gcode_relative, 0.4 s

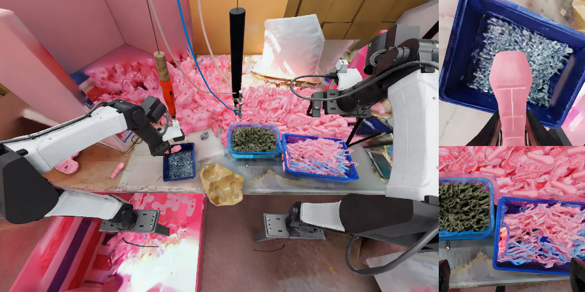R 280 -361 326, 49 -2 -87, -2 -100 1, 98. L 242 183 137, 9 -18 -98, -86 -50 1, 22. Camera -85 -48 663, 56 3 -82, 3 -100 -2

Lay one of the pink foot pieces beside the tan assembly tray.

T2 G91 G1 X-6.3 Y-44.7 Z0.0 A0.4 B0.2 C1.3 S15.9
